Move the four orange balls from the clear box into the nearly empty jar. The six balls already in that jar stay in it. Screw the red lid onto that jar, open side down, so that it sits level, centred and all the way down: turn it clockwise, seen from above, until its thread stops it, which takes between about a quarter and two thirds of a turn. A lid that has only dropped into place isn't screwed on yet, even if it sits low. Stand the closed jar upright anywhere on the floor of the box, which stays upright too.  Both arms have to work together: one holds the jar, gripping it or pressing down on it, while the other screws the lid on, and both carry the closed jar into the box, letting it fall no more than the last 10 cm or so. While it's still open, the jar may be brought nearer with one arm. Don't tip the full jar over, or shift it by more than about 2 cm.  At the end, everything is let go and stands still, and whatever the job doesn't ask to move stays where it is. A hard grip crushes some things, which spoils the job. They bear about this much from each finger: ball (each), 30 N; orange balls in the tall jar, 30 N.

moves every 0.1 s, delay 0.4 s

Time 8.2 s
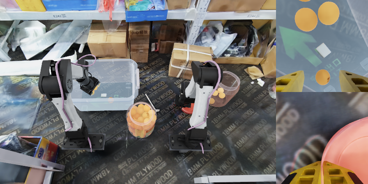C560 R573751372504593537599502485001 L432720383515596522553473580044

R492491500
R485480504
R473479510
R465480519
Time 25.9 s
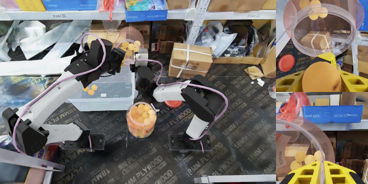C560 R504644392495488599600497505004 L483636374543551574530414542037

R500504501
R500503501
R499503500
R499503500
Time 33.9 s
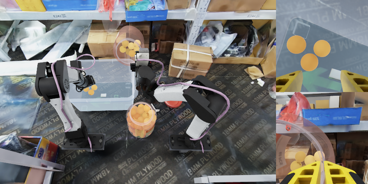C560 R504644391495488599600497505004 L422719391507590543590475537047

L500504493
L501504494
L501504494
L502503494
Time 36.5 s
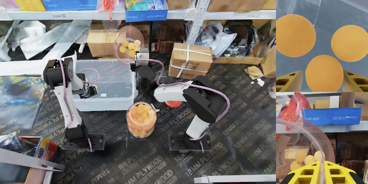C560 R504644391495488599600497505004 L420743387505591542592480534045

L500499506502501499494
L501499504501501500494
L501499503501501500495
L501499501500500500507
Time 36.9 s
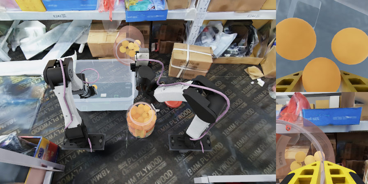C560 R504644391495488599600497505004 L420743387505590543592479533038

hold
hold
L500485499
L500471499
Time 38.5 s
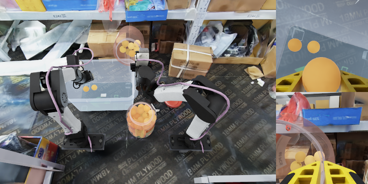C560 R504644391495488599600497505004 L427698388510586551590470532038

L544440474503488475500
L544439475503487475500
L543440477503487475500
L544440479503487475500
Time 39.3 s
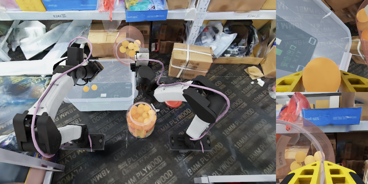C560 R504644391495488599600497505004 L454660375535570562564433539038

L542461518505484484500
L534469524505485486500
L525474525505486488500
L517482525505488491500
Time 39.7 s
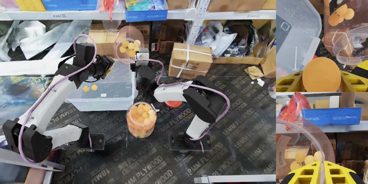C560 R504644391495488599600497505004 L473646372546561565547422540038

L512486524506491493500
L508491522506493495500
L507492519505495496500
L505489514506496497500
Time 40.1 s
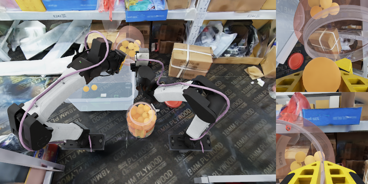C560 R504644391495488599600497505004 L485642378545557569536418544038

L504488512506497497500
L504486511506497497500
L504488511505497497500
L504490512505497498500
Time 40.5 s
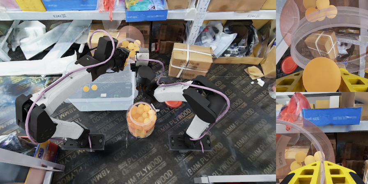C560 R504644391495488599600497505004 L487645383544556570534417545038

L503490511505497498500
L503489511505497497500
L502487508505497497500
L501485507505497497500
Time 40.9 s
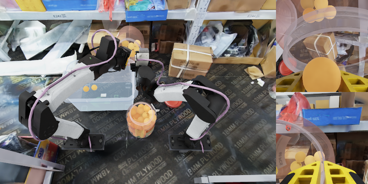C560 R504644391495488599600497505004 L489646385544556571533417545038

L499485505505497498500
L499485505505497498500
L499486504504497498500
L499486504504497498500
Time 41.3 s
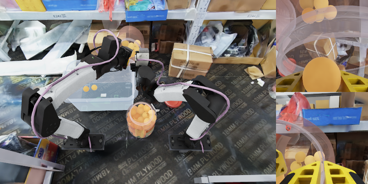C560 R504644391495488599600497505004 L490647387544555571533417545038

L499487503504498498500
L499491502503498499500
L499495500
L500496499
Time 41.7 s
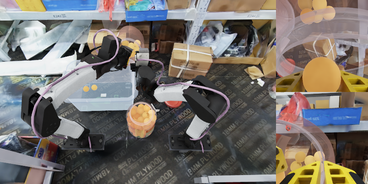C560 R504644391495488599600497505004 L490645387544554572532416544038

L500497499
L500497499
L500497499
L500498499
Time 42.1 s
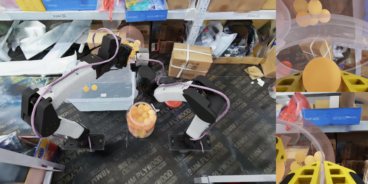C560 R504644391495488599600497505004 L490644388542552574531415543038

L500498499
L500498499
hold
hold
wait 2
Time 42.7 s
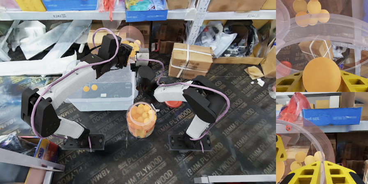C560 R504644391495488599600497505004 L490643388543552574530415542038

hold
L500501500500500500514
L500501500500500500509
L500501500
L500501500
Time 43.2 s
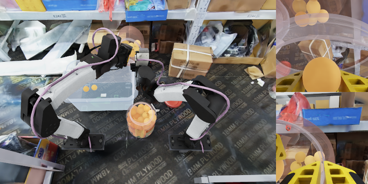C560 R504644391495488599600497505004 L490643388543551574530414542038

hold
hold
hold
hold
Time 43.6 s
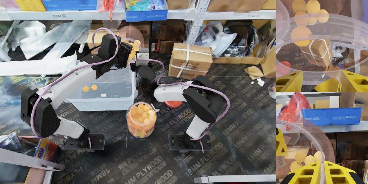C560 R504644391495488599600497505004 L490643388543551574530414542047

hold
hold
hold
L493494488
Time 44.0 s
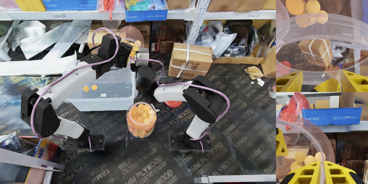C560 R504644391495488599600497505004 L490643388543551574530414542047

L487486478
L476489469498500502500
L468499466495500505500
L465514468491499508500
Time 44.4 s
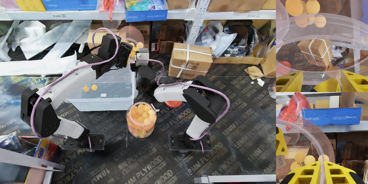C560 R504644391495488599600497505004 L490642388543551575530414541047

L464534476488500511500
L463546482486500513500
L462553485486501514500
L474543488488502511500
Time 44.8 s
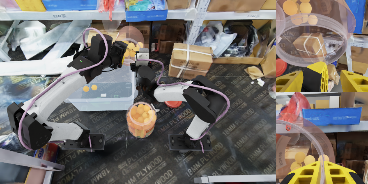C560 R504644391495488599600497505004 L482632378544546577527411537047

L476541491489503511500
L477542495489503511500
L471549498488502512500
L478542497489503510500
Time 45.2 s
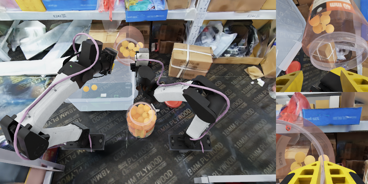C560 R504644391495488599600497505004 L470642375536557574534418546047

L481542500489503510500
L483545504488503510500
L479553507487502512500
L483545505489502510500
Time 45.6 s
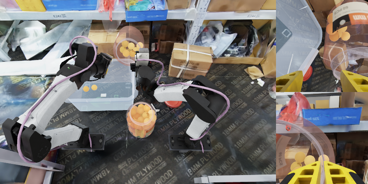C560 R504644391495488599600497505004 L462651376529564571540424551047

L484542507490503509500
L483540510491502509500
L479546513490501510500
L483541508491502508500
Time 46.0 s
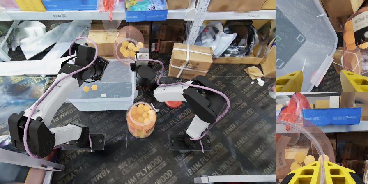C560 R504644391495488599600497505004 L457662378523572565546433558047

L483540508491502509500
L480541510491501509500
L477547512490501511500
L479540508491500510500
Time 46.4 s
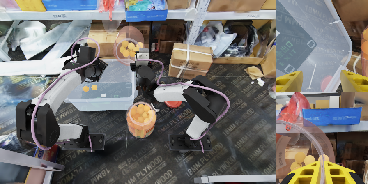C560 R504644391495488599600497505004 L452672382517578560551441562047

L479539508492500510500
L477540508492500510500
L472547510490499511500
L477540506491500509500
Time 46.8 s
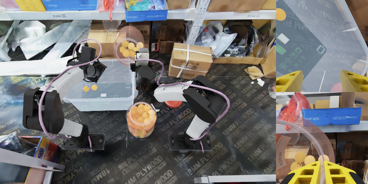C560 R504644391495488599600497505004 L448682386511583554555449566047

L477537507492500508500
L476535509494500508500
L472542512493500509500
L476535509493500508500
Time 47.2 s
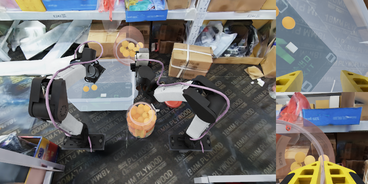C560 R504644391495488599600497505004 L442693390504587549558458570047

L476533510494500507500
L476530510496500506500
L475532510495500506500
L477533506494500506500
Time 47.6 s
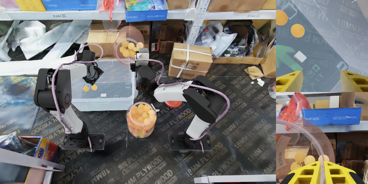C560 R504644391495488599600497505004 L436703393499590544560465572047

L483525503495501505500
L485521502496501504500
L486519501496500504500
L486520500495500503500
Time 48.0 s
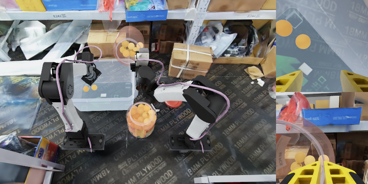C560 R504644391495488599600497505004 L431710397494590543561469573047

L487521498494500503500
L488520497494500503500
L488519497494500503500
L488519496494500503500
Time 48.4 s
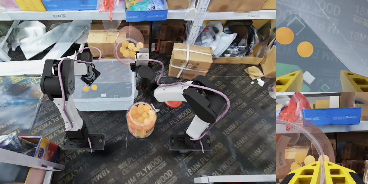C560 R504644391495488599600497505004 L428714399493590543562470572047

L488520496494499503500
L490518494494499502500
L492516493495499502500
L493513492495500501500
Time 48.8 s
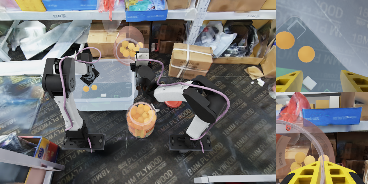C560 R504644391495488599600497505004 L427716401491590542563472572047

L493513492495500501500
L493513491494500501500
L494513491494500501500
L495512491494500501500
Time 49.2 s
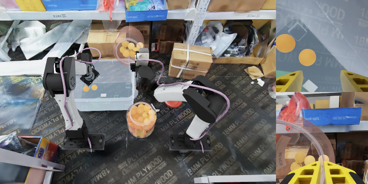C560 R504644391495488599600497505004 L426717402491590543563472573047

L497509493495500501500
L499504495497500501500
L499501498
hold
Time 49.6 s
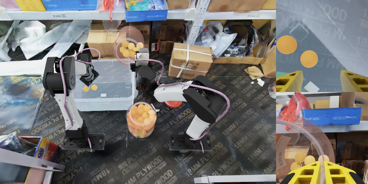C560 R504644391495488599600497505004 L424719401490591540563474573047

hold
hold
hold
L500513500
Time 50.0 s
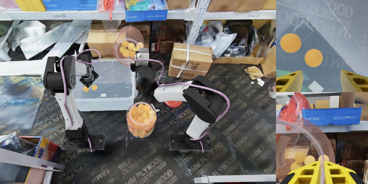C560 R504644391495488599600497505004 L424720399489592538563477574047

L500526500
L500539501
L500546500501501500500
L500535501
L499528502504501500500
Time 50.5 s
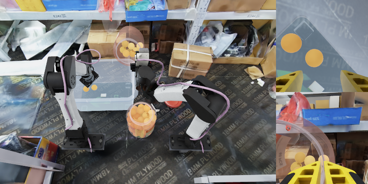C560 R504644391495488599600497505004 L424723400489592537563477574047

L499523505505501500500
L499521505505500500500
L500522501
L501513500
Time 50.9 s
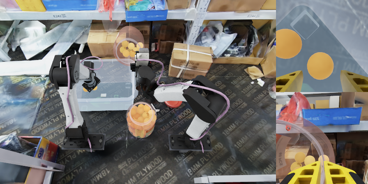C560 R504644391495488599600497505004 L424736398489593535564480574047

L501506501
L501502500502500500495
L501502499501500500495
L501502497500500500494
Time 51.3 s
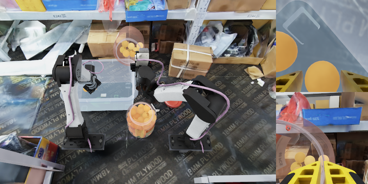C560 R504644391495488599600497505004 L424743399489592537564478574047

L501502497500500500494
L501502497500500500494
L501502497500500500494
L501502497500500500495
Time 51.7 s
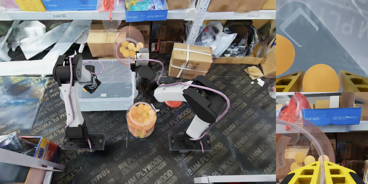C560 R504644391495488599600497505004 L424742400489592538564477573041

L501502497499500500495
L501502496499500499507
L501502496
L501488496
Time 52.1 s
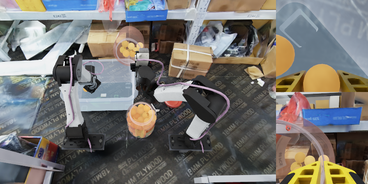C560 R504644391495488599600497505004 L423742400489591540564476573037

L501473496
L502451496
L502430500
L511418501504500498500
